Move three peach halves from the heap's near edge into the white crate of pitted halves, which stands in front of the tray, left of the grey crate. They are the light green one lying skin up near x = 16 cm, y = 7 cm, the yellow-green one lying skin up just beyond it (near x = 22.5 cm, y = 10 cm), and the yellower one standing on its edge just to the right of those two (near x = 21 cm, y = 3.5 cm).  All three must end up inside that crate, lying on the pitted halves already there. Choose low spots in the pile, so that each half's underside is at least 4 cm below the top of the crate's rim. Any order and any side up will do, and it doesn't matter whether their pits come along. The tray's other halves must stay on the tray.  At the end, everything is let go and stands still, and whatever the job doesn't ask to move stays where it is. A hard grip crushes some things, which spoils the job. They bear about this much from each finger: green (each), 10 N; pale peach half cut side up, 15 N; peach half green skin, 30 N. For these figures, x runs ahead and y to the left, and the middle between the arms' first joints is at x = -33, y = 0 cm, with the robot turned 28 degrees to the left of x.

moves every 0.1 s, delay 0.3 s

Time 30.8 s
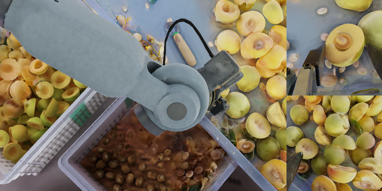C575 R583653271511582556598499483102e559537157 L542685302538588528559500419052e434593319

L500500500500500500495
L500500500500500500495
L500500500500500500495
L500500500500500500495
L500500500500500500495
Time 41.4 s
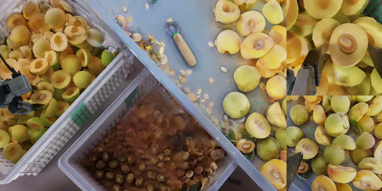C575 R583653271511582556598499483102e559537157 L425742312542588521544500410057e335611269

L499501498
hold
hold
hold
hold
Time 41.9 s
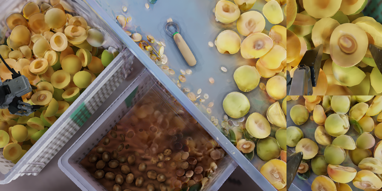C575 R583653271511582556598499483102e559537157 L425742312542588521544500410060e336609270

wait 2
L500490500
L500480500
L503464500
L506453501
L514448500500502500513
L520449499500502500513
L530451501501503499509
L536454502501504499500
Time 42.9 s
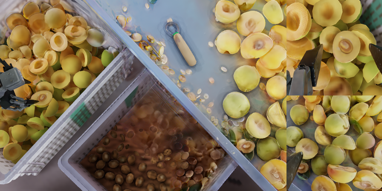C575 R583653271511582556598499483102e559537157 L425727312541589521545500411062e339591276

L541455504501504499500
L543455505501503499500
L544456506502503498500
L544456505502504498500e508497511
L543457504501504498500e521479521
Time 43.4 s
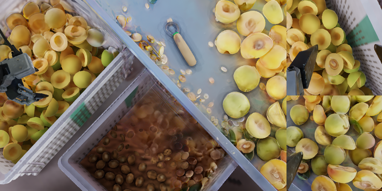C575 R583653271511582556598499483102e559537157 L439705312541589518542500409072e344577278

L542458504501504499500
L542460504501504500500
L542460504502504500500e542453518
L544465503502504500500e549450516
L547468501502504500500
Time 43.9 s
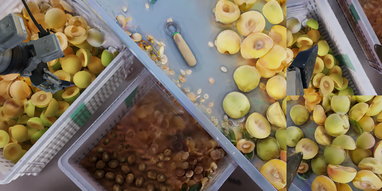C575 R583653271511582556598499483102e559537157 L460684313543589516537499407072e351571284

L543477498501503499500
L539484497501503499500
L536489496e543475506
L522492499e531478500
L521495498501502500500
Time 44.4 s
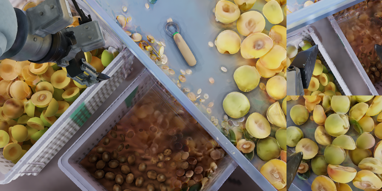C575 R583653271511582556598499483102e559537157 L482669312544589514532499405072e373553292

L530496495501502500500
L538496492501503499500
L523497495
L522499495
L530501492500502500500e535495505
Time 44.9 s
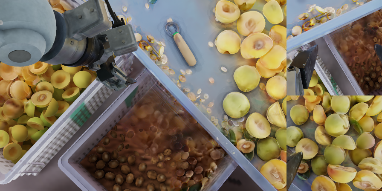C575 R583653271511582556598499483102e559537157 L496667309544589514530500404072e390545295

L537502489500503500500e540497506
L523500495
L523500494501502499500
L531501492
L538502488500502499500
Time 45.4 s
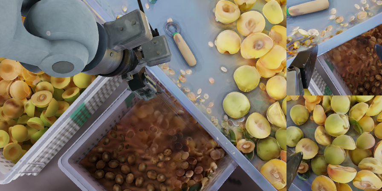C575 R583653271511582556598499483102e559537157 L509668305545589512527500404072e406543298

L524500494
L523500495500502499500
L530502492e522514510
L537502488500502500500e526518512
L524500492
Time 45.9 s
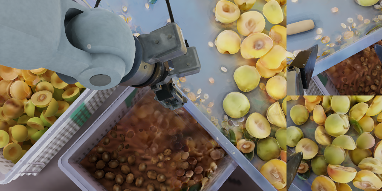C575 R583653271511582556598499483102e559537157 L522669301545588511524500403072e418544299

L522499494
L522500495500501499500
L524500492e513517510
L520500495e508519512
L517500494499501499500
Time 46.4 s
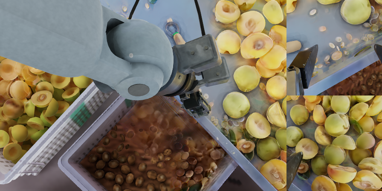C575 R583653271511582556598499483102e559537157 L534671297545589511522500403072e428550302

L511498497
L509498498
L509499497e502511507
L509499497e501514508
L509498497499501499500
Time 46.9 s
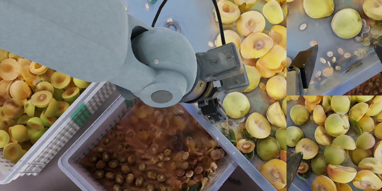C575 R583653271511582556598499483102e559537157 L541672295546588510521500402072e433555305

L509498498
L509498498
L506498498
L503498500e499506504
L501498500e498506504
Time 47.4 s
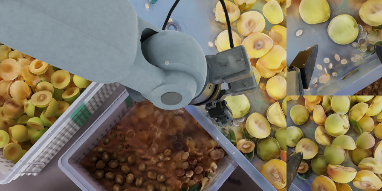C575 R583653271511582556598499483102e559537157 L545672294546588509520500402072e435559307

L502498500
L502497500
L502498500
L501498500
hold
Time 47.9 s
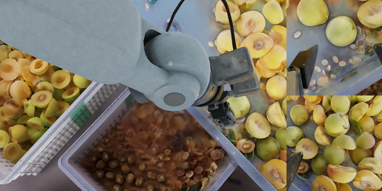C575 R583653271511582556598499483102e559537157 L546672293546588509520500402072e435560308

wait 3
L503507501
L506513502
L508520502
L508523502
L509524502e511527509
L509523502e509530510
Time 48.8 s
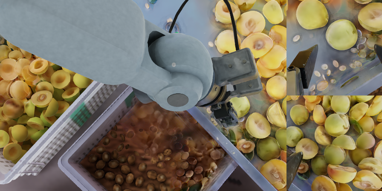C575 R583653271511582556598499483102e559537157 L548674294547588509520500402072e437563309

L509519500
L508514501
L506512500
L505513501e504519505
L502509500500500501495e501516505
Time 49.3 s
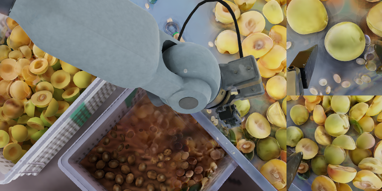C575 R583653271511582556598499483102e559537157 L552684295546588509520500402072e442573312

L501504498500500500495
L501500500500500500495
L500501499500500500495
L500501499500500500495
L500501498500500500495
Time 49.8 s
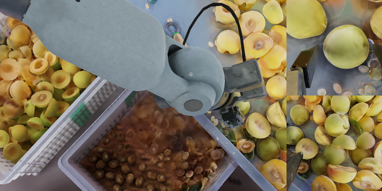C575 R583653271511582556598499483102e559537157 L554688296546588510520501402068e444578313

L500501498499500500495
L500501498499501500495
L500500500500500500495
L500500501500500500495
L500500500500500500495
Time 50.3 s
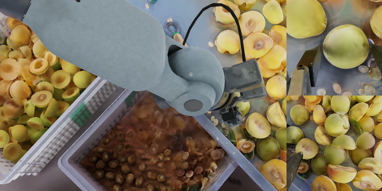C575 R583653271511582556598499483102e559537157 L554688295546588509520500402061e444578313

L500500500500500500495
L500500501500500500495
L500500501500500500495
L500500501500500500495
L500500501500500500495
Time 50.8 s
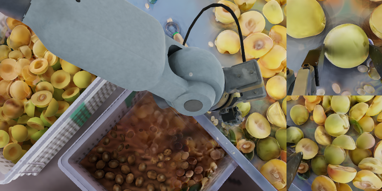C575 R583653271511582556598499483102e559537157 L554688295546588509520500402054e444578313

L500500501500500500495
L500500501500500500495
L500500500500500500495
L500500500500500500507
hold
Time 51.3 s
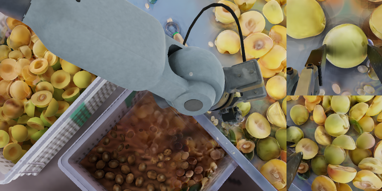C575 R583653271511582556598499483102e559537157 L554688295546588509519500402049e444578313

L499492500
L499484500
L496476501
L492472502
L479472505
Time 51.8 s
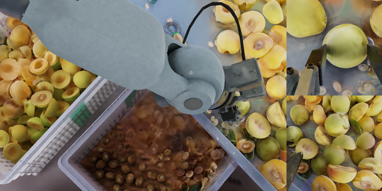C575 R583653271511582556598499483102e559537157 L553687295546589509520500402049e442577313

L470472506
L466474505
L468476503
L476482502
L484487501e486478490
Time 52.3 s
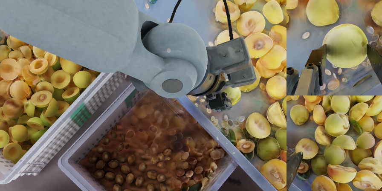C575 R583653271511582556598499483102e559537157 L544674299546588510520500402049e431569313

L492494499e497481491
L497498501
L499501498
L500500498
hold
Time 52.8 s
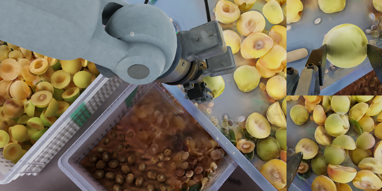C575 R583653271511582556598499483102e559537157 L535667301546588509520500402049e420561311

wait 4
L490500502500502500500
L480501504500504500500
L470502508500504501500e473488493
L466502508500505501500e471484490
L466500511501505500500
L465501509500505500500
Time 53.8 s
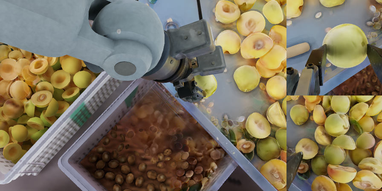C575 R583653271511582556598499483102e559537157 L530668301547588507515500401049e414560310

L464502507500506500500e470489488
L464502508500506500500e473484484
L477501508500503501500
L477501507500503501500
L471500508500506500500e478491487
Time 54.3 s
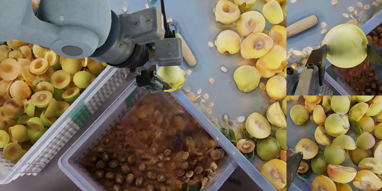C575 R583653271511582556598499483102e559537157 L513668305547588502504500400049e399556306

L464501510500505500500e474490483
L477501508
L478502506500503500500
L471503507500506500500e480497489
L464505511499505500500e478497486
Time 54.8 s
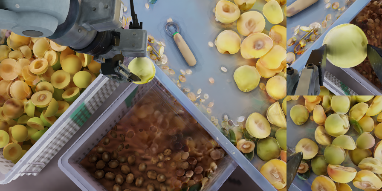C575 R583653271511582556598499483102e559537157 L499668309547588498495500400049e388552300

L478503507
L480507508500503500500
L474510509501506500500
L466514512500505500500
L481507508
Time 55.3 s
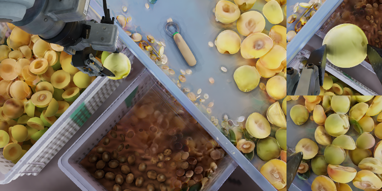C575 R583653271511582556598499483102e559537157 L486670311546588493486500401049e379552296

L482511508500503500500
L477517508500506500500
L471523510500505500500
L483515507
L485517506499503500500
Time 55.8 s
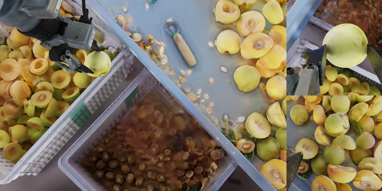C575 R583653271511582556598499483102e559537157 L474676315546588489475501403049e373555294

L481523507500505500500
L475531508499505501500
L485519504
L486519506500502501500e496514506
L483525507500505500500e496517508
